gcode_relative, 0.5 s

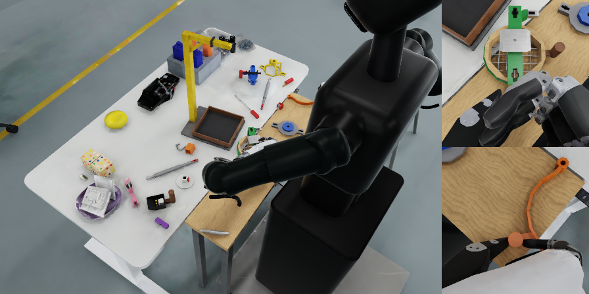R 255 -366 28, 34 36 -87, 72 -69 -1, 16, tips -15 125 191, -16 169 200, -26 128 150, -48 134 143, -69 139 137. L 263 62 87, 37 -34 -86, -67 -75 1, 33, tips 57 128 192, 60 184 201, 60 135 146, 80 139 136, 101 145 128. Camera -145 775 1143, 40 -48 -78, -77 -64 0

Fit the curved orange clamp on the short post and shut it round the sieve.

T1 G91 G1 X0.4 Y0.6 Z39.9 A0.0 B0.0 C-0.1 S0.0
T2 G91 G1 X0.0 Y0.0 Z0.0 A0.0 B0.0 C0.0 S37.0
